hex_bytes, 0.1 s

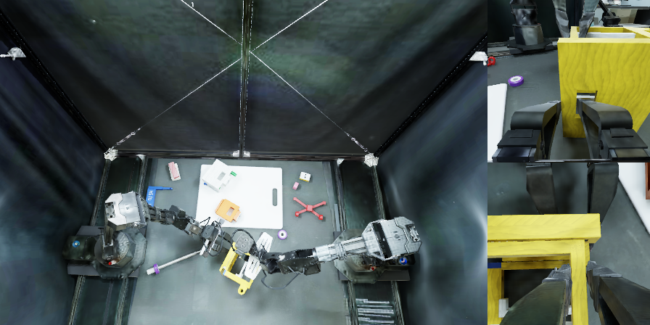R 21 1108 167, -57 77 29, 45 0 89, 9. L -9 1185 188, 88 25 -41, -42 -1 -91, 18. Camera 1254, 2 91 42, 100 -3 0

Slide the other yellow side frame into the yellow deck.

7FE832804800800800FFF800800800800800800FFF
